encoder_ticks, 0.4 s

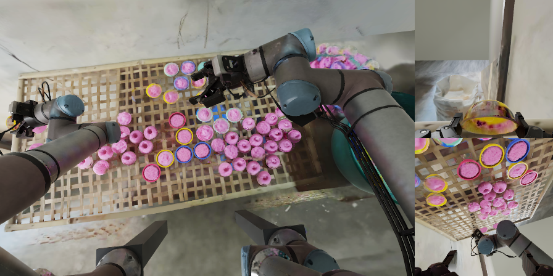R joints 84 -80 104 -101 -32 -87, 539 -3 277, -1 86 -51, -96 14 26, 85. L joints 89 -50 111 -150 -22 90, 568 679 57, 0 92 -39, 100 0 0, 70. Camera 262 -2 800, 24 -6 -97, -10 -99 4
2999,1141,3227,898,1689,1061,85,3065,1475,3306,345,1794,3076,70

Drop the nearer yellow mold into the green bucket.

3002,1146,3221,902,1692,1053,86,3061,1478,3308,355,1817,3063,29
